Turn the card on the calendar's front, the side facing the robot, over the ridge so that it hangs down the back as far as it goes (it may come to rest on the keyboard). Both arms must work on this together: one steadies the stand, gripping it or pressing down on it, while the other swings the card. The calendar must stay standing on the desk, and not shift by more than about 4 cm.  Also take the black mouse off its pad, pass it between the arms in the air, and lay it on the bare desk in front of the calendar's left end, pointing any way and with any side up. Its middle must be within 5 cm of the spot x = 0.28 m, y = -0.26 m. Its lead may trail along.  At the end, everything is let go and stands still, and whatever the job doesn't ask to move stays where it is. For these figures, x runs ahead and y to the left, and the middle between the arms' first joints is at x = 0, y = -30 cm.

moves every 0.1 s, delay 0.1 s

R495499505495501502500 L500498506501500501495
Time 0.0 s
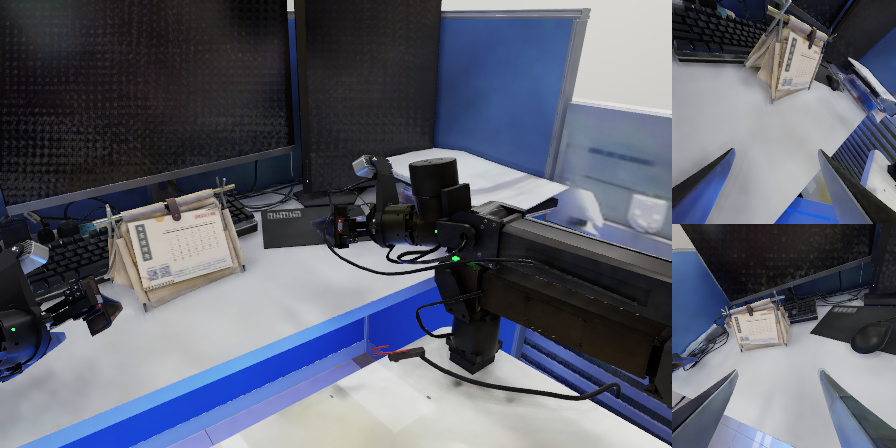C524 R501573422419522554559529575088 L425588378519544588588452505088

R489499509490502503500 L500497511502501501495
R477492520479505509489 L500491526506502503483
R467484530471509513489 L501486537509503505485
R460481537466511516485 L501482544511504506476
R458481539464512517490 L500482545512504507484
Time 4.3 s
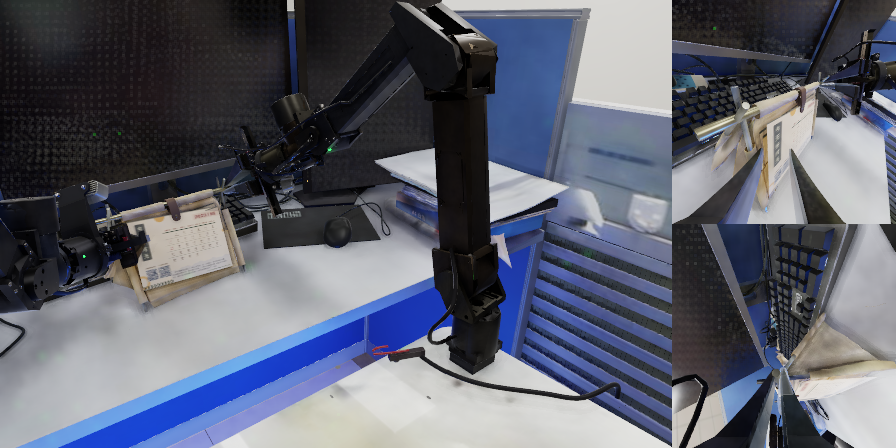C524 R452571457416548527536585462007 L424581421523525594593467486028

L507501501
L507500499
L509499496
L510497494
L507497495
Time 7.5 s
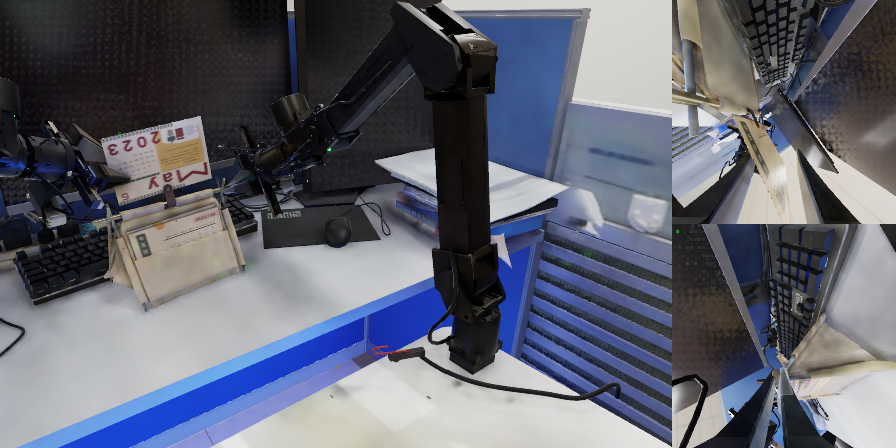C524 R452571457416548527536585462006 L417555434544540581431458559043

L485518515475487462500
L487524513473486464500
L489527511472486465500
L490524504475488473500
L490521498479491479500
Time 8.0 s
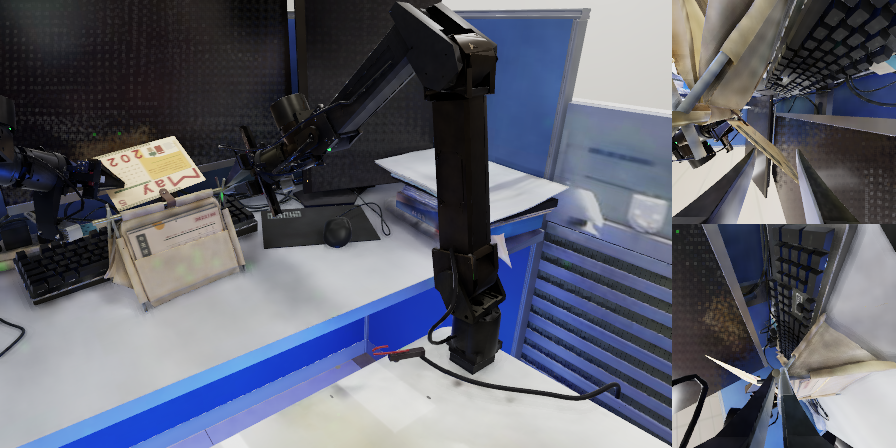C524 R452571457416548527536585462006 L410565440548546575412520543043

L488511493489496490500
L487505489497500498500
L490501491
L495499493501503501500
L500497496501503500500
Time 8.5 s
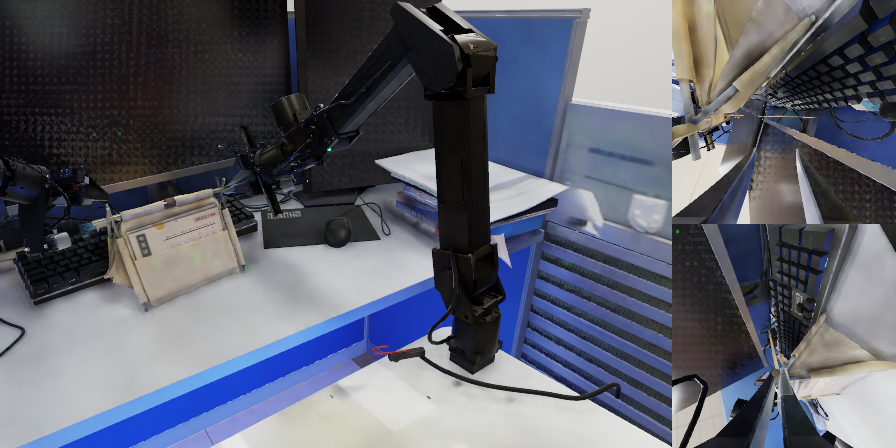C524 R452571457416548527536585462006 L404568437547550573412530537043

L502497497
L502496498
L502496499
L501497499
L501497499
L501497499
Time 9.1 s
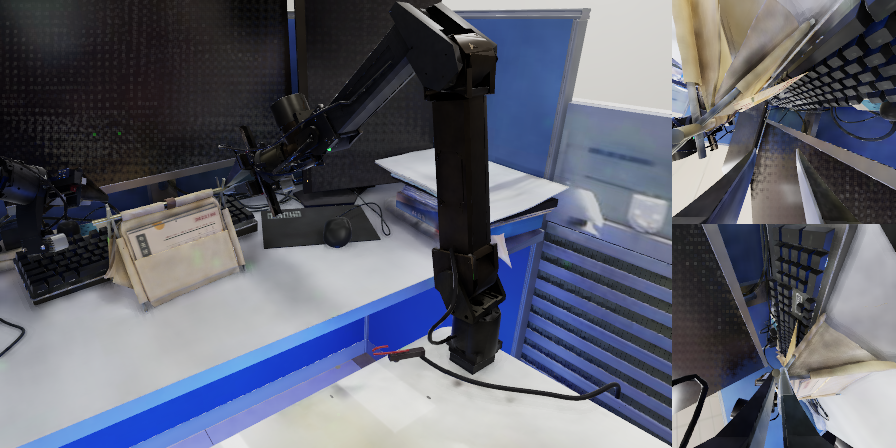C524 R452571457416548527536585462006 L404568436549550572413530539043

L501498500
hold
hold
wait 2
R500500500500500500521 L501494498505503505500
R500500500500500500521 L501489496509505511500
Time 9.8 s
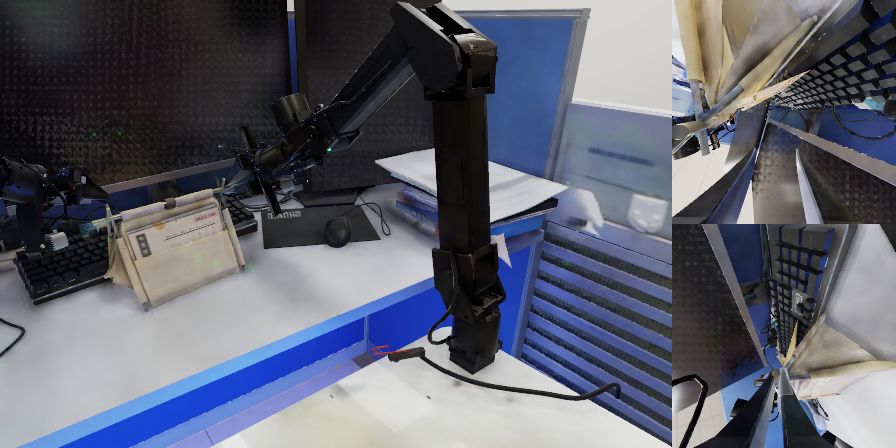C524 R452571457416548527536585462009 L405567436549549572413529540043

R504498500500500500519 L504476492518512523505
R509497500500500500507 L506468489525517533505
R521494500500500500515 L514469482529519542505
R530492500500500499512 L521474476530520546500
R538500506500496488517 L527483473529520548500
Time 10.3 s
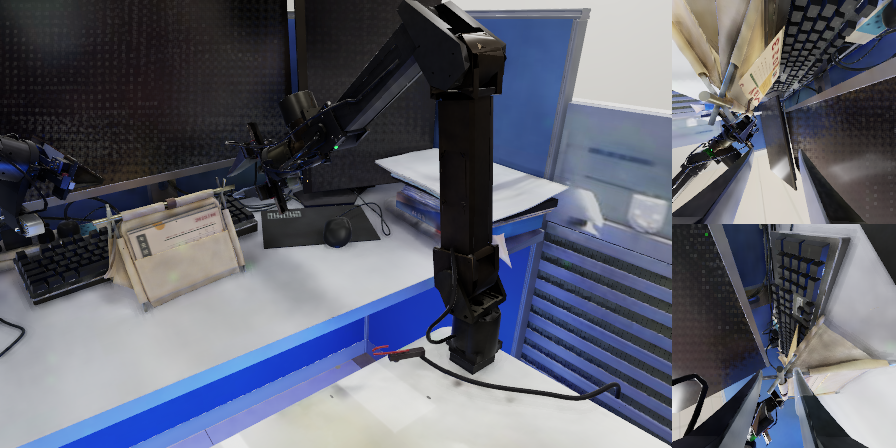C524 R456569458416547529535586462038 L409555429546545576424477560048

R543510512500491476511 L527490472528520550500
R549521517500487466516 L528499472527520551508
R552528517499485461511 L530504471526520551508
R555533516498485458516 L532512473525520551510
R557532517499485458511 L533518475525521551506
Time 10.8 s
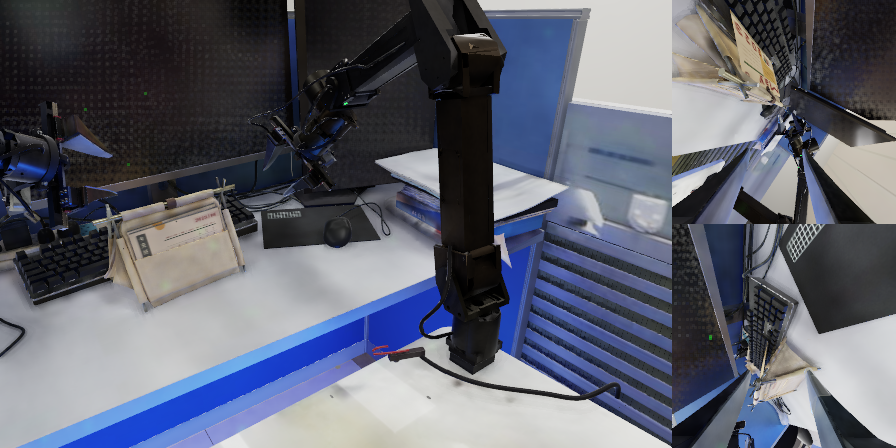C524 R476572469438576520570565470063 L424552414541545579489416554058

R556529517499485459515 L535526478524521552510
R556527517498485460511 L536530481522521553507
R549521514498487465512 L537532483522521553511
R543517511498489470507 L536532483522521553508
R530511505498492479506 L534531483522520552511
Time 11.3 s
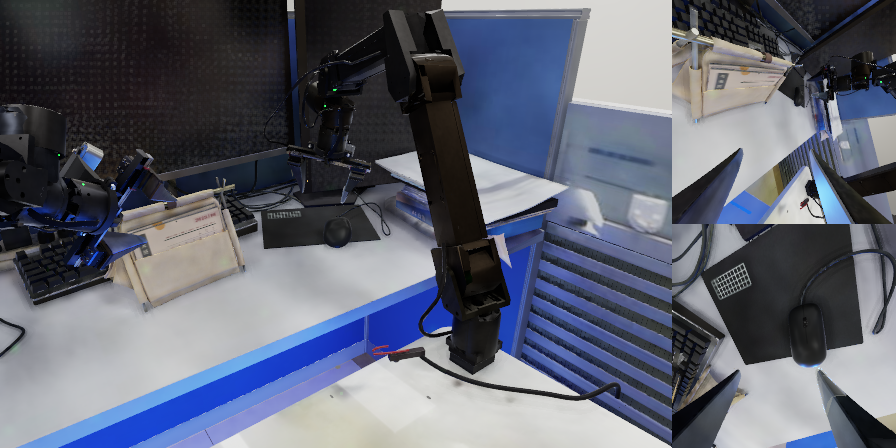C524 R499584481490599513599511490085 L446567400535549580574434508075

R522507502498495486500 L533528484521519551507
R513503498498497492500 L527523488519516544508
R508501497498499496500 L521519491516513537505
R506501495498499497500 L512514495512508526500
R505501495497500498500 L507509497508505518500
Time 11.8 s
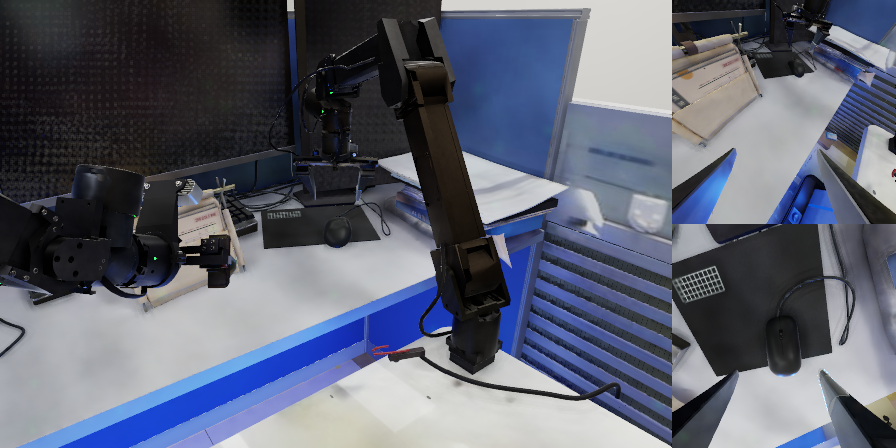C524 R503585483500599513600501494087 L460577393529548582595491471086

R505501495497500498500 L501504500505501510500
R505501495498500498500 L499503501502499505500
R504501497 L497503502
R503500498 L497503502
R502499499 L497503502
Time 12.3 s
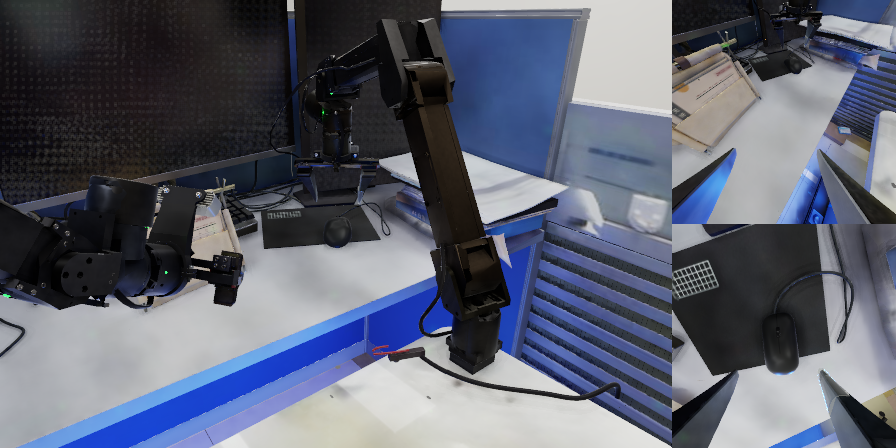C524 R504586482502599511600499494087 L461577392528548584595499469086

L497503501
L498501501
hold
hold
hold
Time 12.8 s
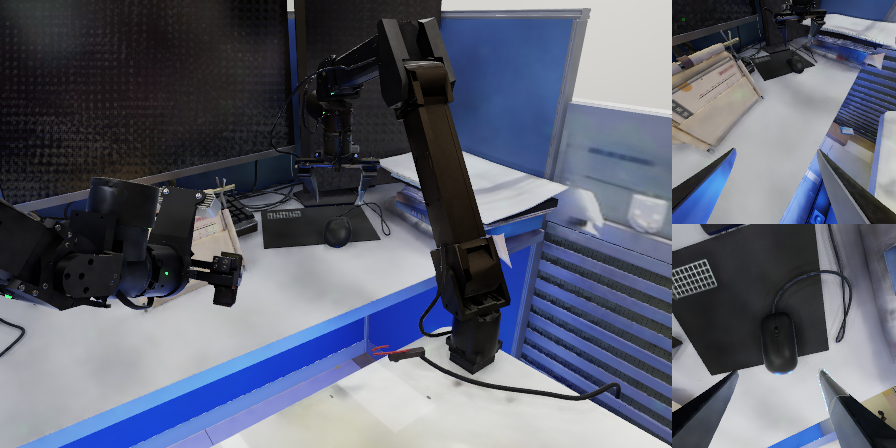C524 R505586481502599511600499494087 L461578393526548584595501470086

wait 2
R499506502498499500500
R498512505496497500500
R496523508494495500500
R495531507491494501500
R495533506491496501500
